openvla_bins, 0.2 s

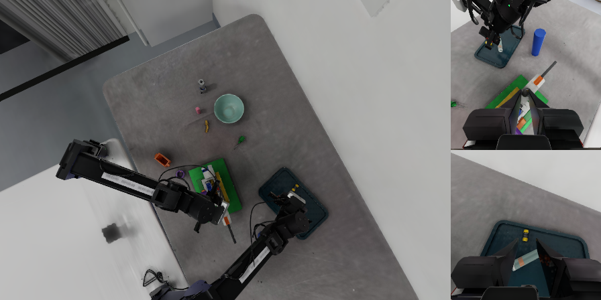R 264 173 861, 47 -47 75, 80 58 -14, 35. L -15 201 770, 55 34 76, -41 91 -11, 12. Camera 936, 0 -11 -99

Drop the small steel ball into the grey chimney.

128 128 128 128 128 128 104 128 131 131 129 130 128 0
